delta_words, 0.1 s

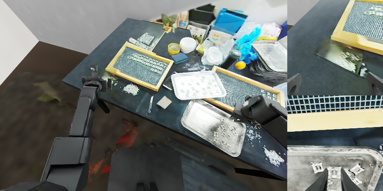R 479 563 179, -1 100 -2, 84 0 -54, 18. L -249 505 394, -8 52 85, 99 14 0, 99. Base. Camera 602, 0 87 49, 100 0 0

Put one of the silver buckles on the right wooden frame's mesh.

R right 23 up 16 away 40 tipaway 2 ccw 3 close 14 L right 0 tipaway 0 close 1 B500500500
